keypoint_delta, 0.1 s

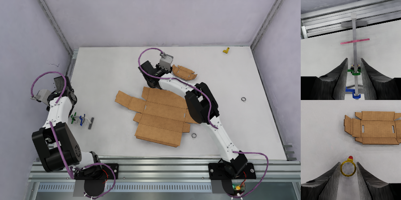R 57 897 675, 45 46 77, 87 -2 -49, 26. L -454 850 423, -66 74 12, 18 0 98, 20. Camera 946, -3 87 50, 100 4 0

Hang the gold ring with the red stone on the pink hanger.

R500500500523500487478501513 L497519501508506503505505495
